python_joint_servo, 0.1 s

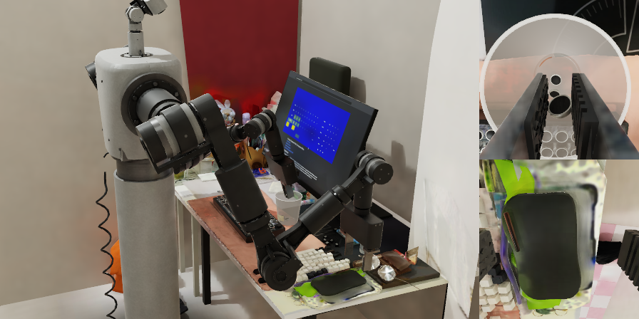R joints -70 74 101 -107 14 129 -7, 479 -438 95, 0 1 -100, 0 -100 -1, 80. L joints -113 -115 152 -86 5 110 -63, 487 -3 113, 29 -1 -96, 0 -100 1, 15. Camera -336 -1593 884, 35 87 -34, 93 -38 0
right.servo_j([-1.223, 1.294, 1.765, -1.869, 0.252, 2.257, -0.125])
right.gripper.move(0.080)
left.servo_j([-1.978, -2.003, 2.650, -1.497, 0.096, 1.922, -1.094])
left.gripper.move(0.015)

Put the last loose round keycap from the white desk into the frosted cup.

right.servo_j([-1.227, 1.292, 1.768, -1.868, 0.254, 2.254, -0.126])
left.servo_j([-1.962, -1.965, 2.673, -1.446, 0.074, 1.841, -1.124])
left.gripper.move(0.010)
